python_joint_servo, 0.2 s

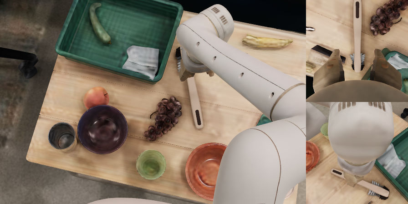R joints 5 43 32 79 -26 66 -154, 616 -67 142, 0 0 -100, -30 95 0, 69. Camera 158 -7 1319, 29 4 -96, 14 -99 0
arm.servo_j([0.087, 0.753, 0.564, 1.379, -0.458, 1.154, -2.681])
arm.gripper.move(0.069)

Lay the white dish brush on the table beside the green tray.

arm.servo_j([0.078, 0.756, 0.581, 1.372, -0.467, 1.165, -2.678])
arm.gripper.move(0.070)
